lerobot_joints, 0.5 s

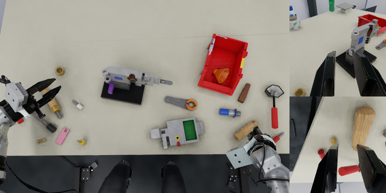R joints 19 -84 -13 -11 -30 -19 59, 238 -326 51, 30 -17 -94, 80 57 16, 25. L joints -27 89 -31 18 -86 -13 -56, 320 247 181, 69 -71 -12, -72 -70 0, 22. Camera 137 -6 823, 26 2 -97, 8 -100 0
{"right_j1.pos": 18.7, "right_j2.pos": -83.6, "right_j3.pos": -13.0, "right_j4.pos": -11.5, "right_j5.pos": -30.2, "right_j6.pos": -19.5, "right_j7.pos": 59.5, "right_grip.pos": 30, "left_j1.pos": -26.5, "left_j2.pos": 88.9, "left_j3.pos": -30.9, "left_j4.pos": 18.2, "left_j5.pos": -85.9, "left_j6.pos": -12.5, "left_j7.pos": -56.4, "left_grip.pos": 27}

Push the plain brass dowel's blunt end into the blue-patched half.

{"right_j1.pos": 23.4, "right_j2.pos": -83.9, "right_j3.pos": -13.1, "right_j4.pos": -14.0, "right_j5.pos": -42.7, "right_j6.pos": -19.4, "right_j7.pos": 55.7, "right_grip.pos": 31, "left_j1.pos": -26.7, "left_j2.pos": 88.9, "left_j3.pos": -30.8, "left_j4.pos": 18.2, "left_j5.pos": -85.9, "left_j6.pos": -12.4, "left_j7.pos": -56.4, "left_grip.pos": 28}
